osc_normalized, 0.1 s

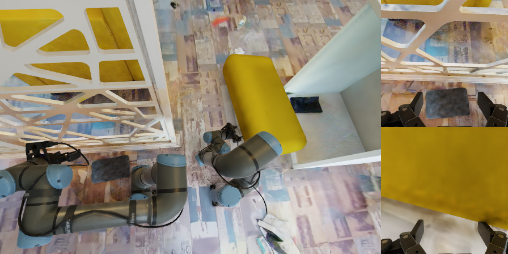R 419 -446 42, 19 -89 -42, -94 -29 19, 87. L 267 517 427, 50 -1 -87, 3 -100 3, 87. Camera 71 -1 1217, 33 -6 -94, -9 -100 4

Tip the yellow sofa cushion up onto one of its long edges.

[0.000, -0.007, -0.006, -0.026, 0.024, -0.029, -1.00, 0.000, 0.000, 0.000, 0.000, 0.000, 0.000, -1.00]
